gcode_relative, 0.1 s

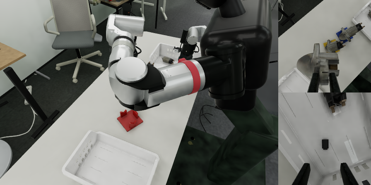R 216 -404 98, 8 -3 -100, -39 -92 0, 55. L 405 122 406, 25 -30 -92, -66 -75 6, 17. Camera 41 691 913, 31 -61 -73, -89 -45 0

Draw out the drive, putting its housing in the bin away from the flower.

T2 G91 G1 X0.0 Y0.0 Z0.0 A0.0 B0.0 C0.0 S0.3
